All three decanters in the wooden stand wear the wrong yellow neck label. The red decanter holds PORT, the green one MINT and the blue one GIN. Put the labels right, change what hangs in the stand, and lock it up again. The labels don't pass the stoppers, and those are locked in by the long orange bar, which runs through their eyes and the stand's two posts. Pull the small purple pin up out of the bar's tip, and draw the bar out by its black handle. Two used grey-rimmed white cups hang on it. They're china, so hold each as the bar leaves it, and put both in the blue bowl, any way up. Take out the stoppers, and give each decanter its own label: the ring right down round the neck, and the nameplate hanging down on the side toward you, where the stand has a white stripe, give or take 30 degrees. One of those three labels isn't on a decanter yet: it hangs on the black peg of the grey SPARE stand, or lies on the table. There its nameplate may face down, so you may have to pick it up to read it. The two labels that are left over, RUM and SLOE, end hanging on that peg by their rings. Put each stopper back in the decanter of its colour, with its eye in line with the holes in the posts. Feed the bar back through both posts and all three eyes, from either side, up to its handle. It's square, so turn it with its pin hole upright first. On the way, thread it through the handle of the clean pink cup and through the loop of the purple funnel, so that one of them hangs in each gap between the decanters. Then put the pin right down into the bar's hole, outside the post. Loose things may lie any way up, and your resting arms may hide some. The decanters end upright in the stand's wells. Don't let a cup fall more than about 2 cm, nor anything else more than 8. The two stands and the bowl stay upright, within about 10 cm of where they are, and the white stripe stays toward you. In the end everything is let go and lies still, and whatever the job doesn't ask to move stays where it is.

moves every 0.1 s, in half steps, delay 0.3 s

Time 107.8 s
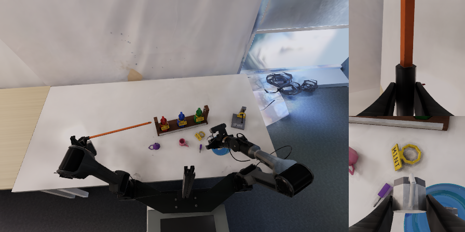C559 R552733351463586536583513554036 L369731351490545589514589457020

R531506484491506489500
R525504488493504491500
R523504490493504491500
R523504492495504492500
R521504492495506492500
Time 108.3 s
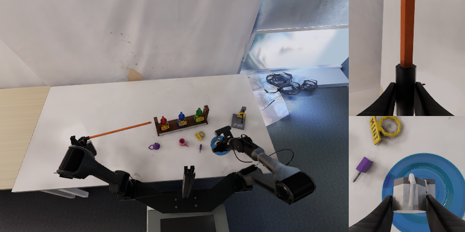C559 R561735347474592529585508552036 L369731351490545589514589457020

R521502494495506492500
R521504492495504492500
R515502493496502494500
R508500497
R504500496
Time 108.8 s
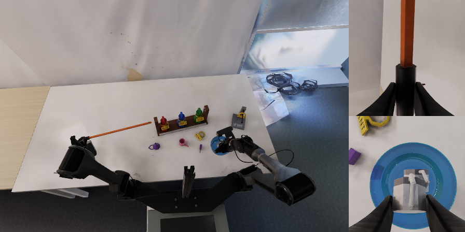C559 R565736345481594527587504550036 L369731351490545589514589457020

hold
hold
hold
hold
hold
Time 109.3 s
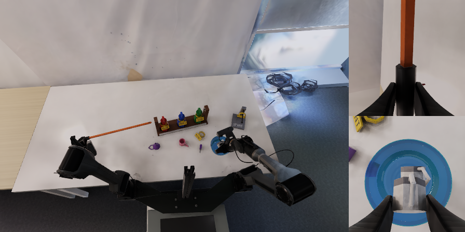C559 R566736345483595527587502550036 L369731351490545589514589457020

hold
hold
hold
R500504502
R500510502
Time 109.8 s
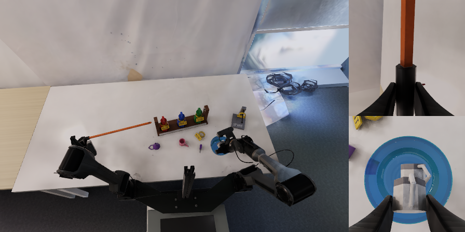C559 R566736345483595526587502549036 L369731351490545589514589457020

R498516502
R498516502
R500518500
R500522498
R500526496
R500526496
R500526498
R500526498
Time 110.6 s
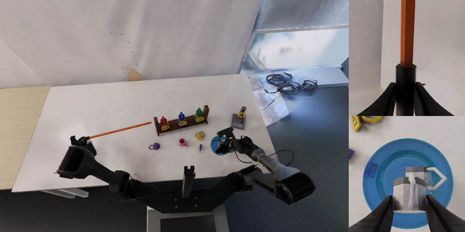C559 R566738345483595527587502549036 L369731351490545589514589457020

R500526496
R500526496
R500526496
R500526496
R500526494
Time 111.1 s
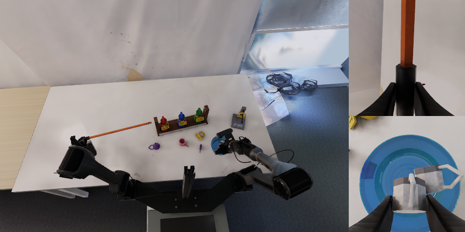C559 R566742346483595528587502549036 L369731351490545589514589457020

R500526494
R498526496
R498520496
R500514496
R500510496
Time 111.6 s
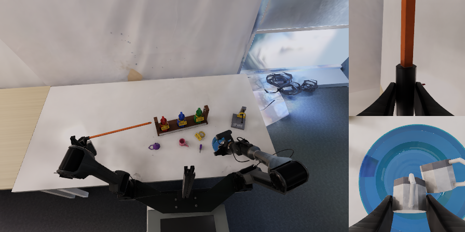C559 R567746345483595526587502549036 L369731351490545589514589457020

R500510494498500500514
R500510494496500500511
R501510492496500500506
R501508492
R503506492
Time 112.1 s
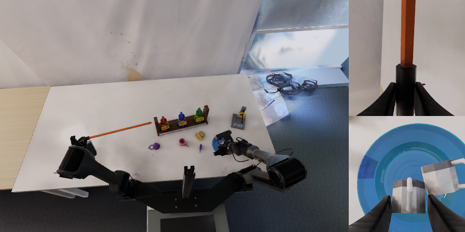C559 R566747346483595527588502548043 L369731351490545589514589457020

R502506494
R502504494
R502504494
R502502494
R502502494
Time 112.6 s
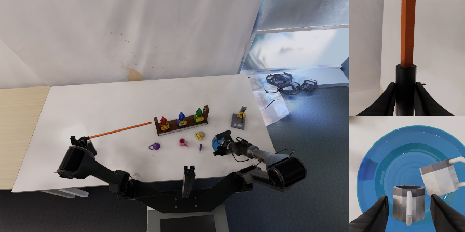C559 R566747346482595527587502548047 L369731351490545589514589457020

R500500500500500500500
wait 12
R502488496
R503476492
R505468488
R505458492
R496444504
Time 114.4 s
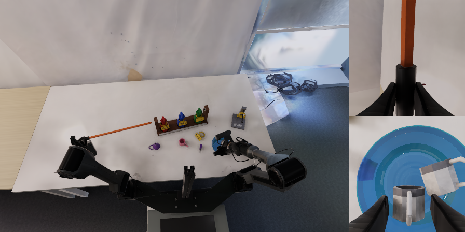C559 R566747345483595527587503549047 L369731351490545589514589457020

R489430513508502505500
R466416529508502505500
R445410540508502507500
R428420549508502507500
R422434552508504507500
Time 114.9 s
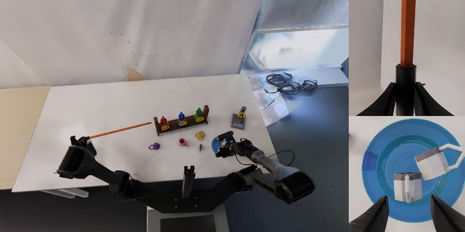C559 R567741341483596522587504549047 L369731351490545589514589457020

R420446552508504507500
R418454552508504505495
R416460552510504505495
R414460552510504507491
R439468539510504507491
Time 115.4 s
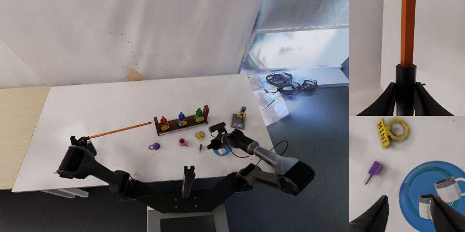C559 R553730348481595523587505548046 L369731351490545589514589457020

R437468539510504507491
R429468543510504505493
R412464549510506505500
R435468539510504505500
R435468537510504505500
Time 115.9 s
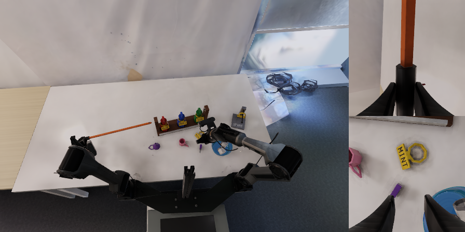C559 R541727354482595525588505547031 L369731351490545589514589457020

R429468539510504505500
R414462546510506507500
R435466537510504507500
R435466535510506507500
R429466539512506505500
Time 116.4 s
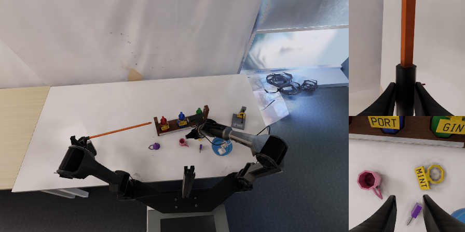C559 R527725360483595527589503545029 L369731351490545589514589457020

R414462544512506505500
R435466535512504505500
R435466533512504507500
R429466537512506507500
R413462541514506507500
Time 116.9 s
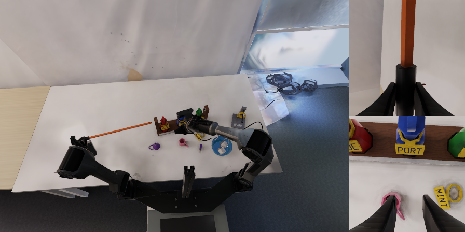C559 R514723366483594531590502543029 L369731351490545589514589457020

R435464533512506507500
R435468531512506507500
R435470533512506507500
R431470535514506507500
R437468531514504507500
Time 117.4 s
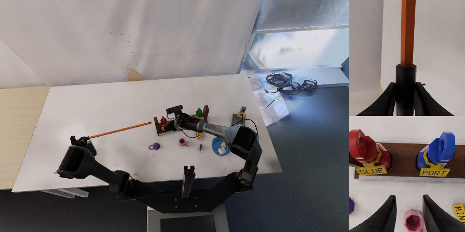C559 R501721371484592535591501541029 L369731351490545589514589457020

R456468523512504507500
R462470521510504507500
R466472519510504507500
R466472519510504507500
R469472518510502507500
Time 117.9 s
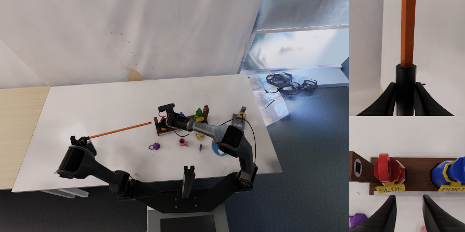C559 R491721375484591539592499539029 L369731351490545589514589457020

R471470518508502507500
R473470518508502507500
R475470516508502507500
R475472514508502507500
R479472512508502507500
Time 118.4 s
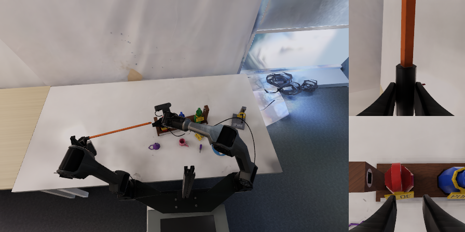C559 R487722377485590540593499537029 L369731351490545589514589457020

R485470511508502507500
R489470511508502507500
R489468511508502507500
R489468511508502507500
R489468509508502507500
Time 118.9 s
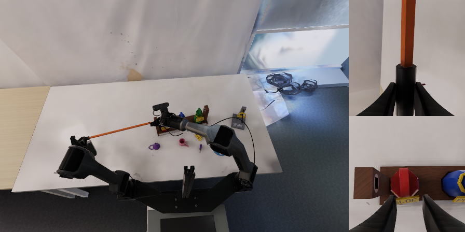C559 R484722377485590541593498537029 L369731351490545589514589457020

R491474507506500506500
R496482506
R498488502
R498490502
R498492502
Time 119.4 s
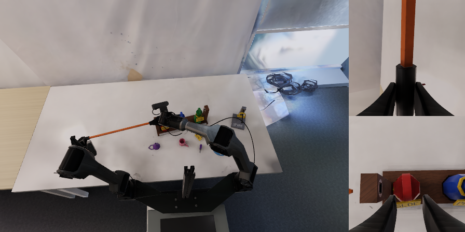C559 R483720378484589543593499536029 L369731351490545589514589457020

R498496502
hold
hold
hold
R495510510500496502500
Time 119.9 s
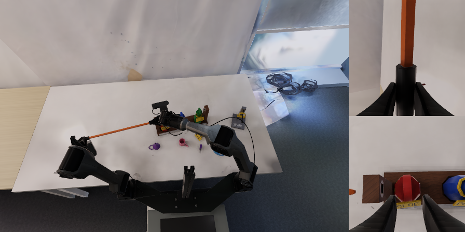C559 R483719378483588543593500536029 L369731351490545589514589457020

R491520517498490502500
R490530519498492500500
R494540520498494498500
R497546518
R497544518
R501536512
R503528508
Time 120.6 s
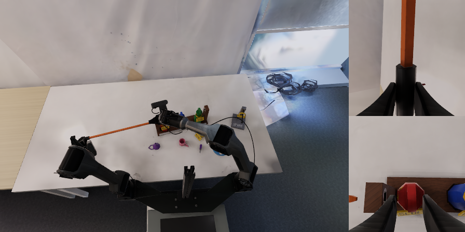C559 R481721381480588544592501540029 L369731351490545589514589457020

R504520504496500498495
R506516502496500496495
R506516502496500496491
R504516500496502498491
R504512500498502498491
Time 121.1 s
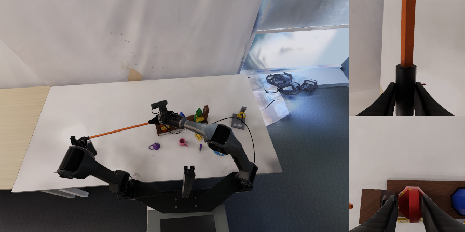C559 R480724383479588543591502541026 L369731351490545589514589457020

R504508498498502498492
R502504498498502500493
R502504498498502500495
R502502498500500500495
R500502498500500500495
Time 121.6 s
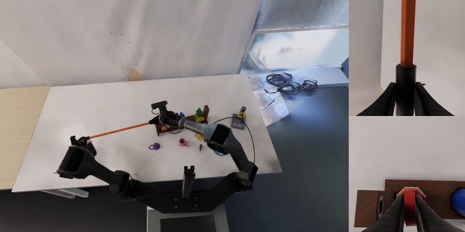C559 R481726383480588543591501541011 L369731351490545589514589457020

R500502498500500500495
R500490498500500500506
R500478498
R500468498
R498460498
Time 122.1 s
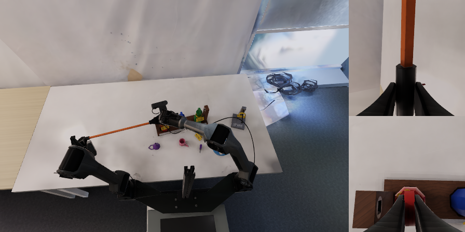C559 R481726384480588543591501540009 L369731351490545589514589457020

R500452500
R500448498
R500456498
R500468500
R498478500
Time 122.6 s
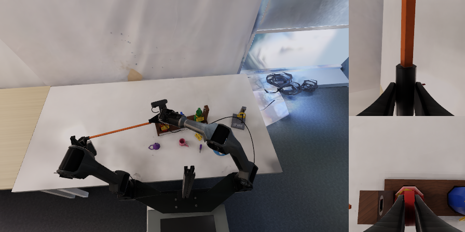C559 R481722383482589542592500540009 L369731351490545589514589457020

R498482500
R498484500
R498484502
R498486500
R500488500
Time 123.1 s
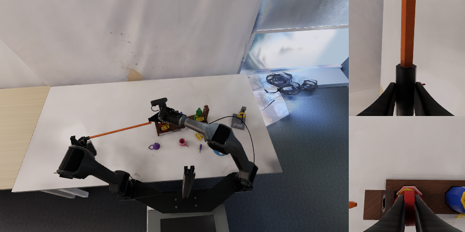C559 R481719383481589542592501540009 L369731351490545589514589457020

R500492500
hold
hold
hold
hold
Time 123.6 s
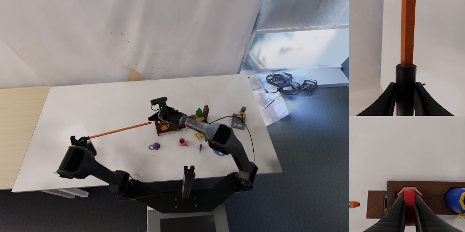C559 R481717383480588542592501540009 L369731351490545589514589457020

R510506481498490500500
R517510463496480500500
R524526446496468500500
R527538438498460502500
R525556440500456502500
R522568446502454502500
R513556463502464502500
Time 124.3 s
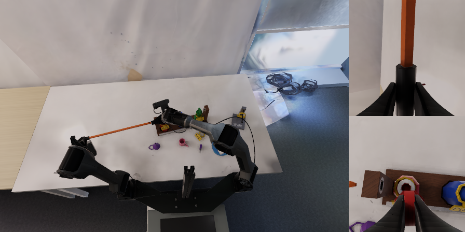C559 R485719378477589538587501550010 L369731351490545589514589457020

R511558467504466502500
R512560469504466502500
R514556473504470502500
R514554479504472502500
R509546485504476504500
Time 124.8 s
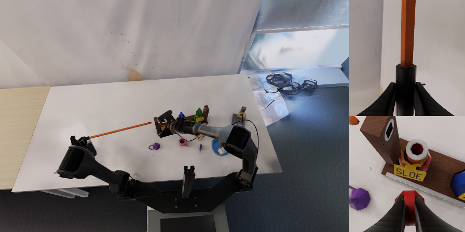C559 R489730368467589530569501572010 L369731351490545589514589457020

R507538488504480504500
R504534494502490504500
R502532498
R502532500
R504528502
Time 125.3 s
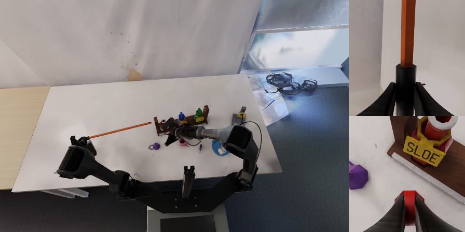C559 R491739364461589526555500584010 L369731351490545589514589457020

R506528500
R506528500
R506532500
R506534500
R506528500
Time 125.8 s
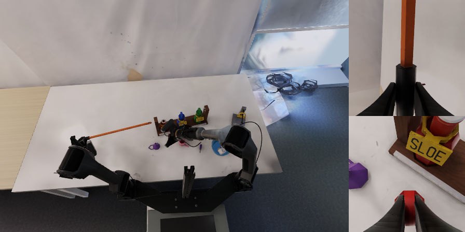C559 R491742364460588526554500584010 L369731351490545589514589457020

R506522500
R506518500
R506516500498500500519
R506516500498500500519
R506516500498500498512
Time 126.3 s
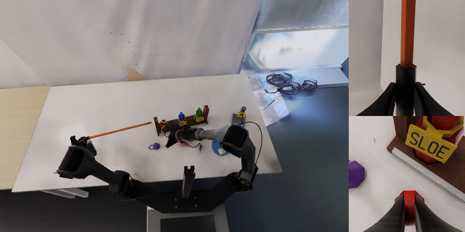C559 R491744364460588526554500584010 L369731351490545589514589457020

R506514498
R504508498
R502504498
hold
hold
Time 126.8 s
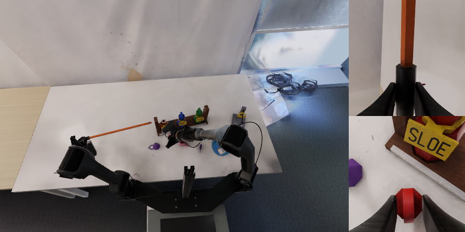C559 R491746364460588525553500584028 L369731351490545589514589457020

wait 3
R506488496
R511476493
R515466489
R517460487
R517460487500504500500
R515460487498508498500
R504464496496520498500
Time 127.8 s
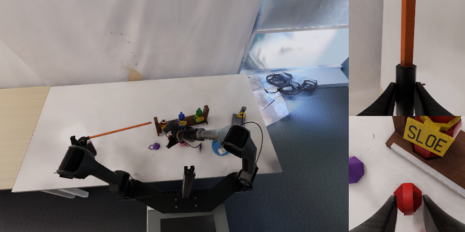C559 R493744363460588525554500584028 L369731351490545589514589457020

R495466508494530498500
R478466522496538498529
R469468532498542498529
R467480536500546498516
R471486534502544498500
